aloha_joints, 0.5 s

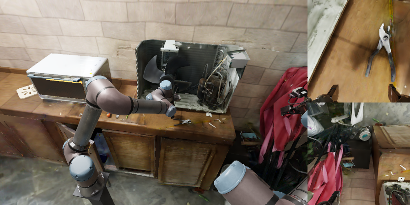R joints 45 -128 111 -95 -70 -42, 371 -535 422, 49 -1 -87, -1 100 -2, 88. L joints 47 -56 89 -133 -94 205, 599 78 59, 8 -16 -98, -92 -38 -1, 87. Camera -341 33 1069, 71 14 -69, 19 -98 0
[0.819, -0.978, 1.558, -2.328, -1.643, 3.579, 0.99, 0.779, -2.226, 1.934, -1.658, -1.229, -0.734, 1.00]

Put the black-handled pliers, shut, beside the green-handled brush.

[0.763, -0.940, 1.497, -2.284, -1.669, 3.670, 0.99, 0.779, -2.226, 1.934, -1.658, -1.229, -0.734, 1.00]
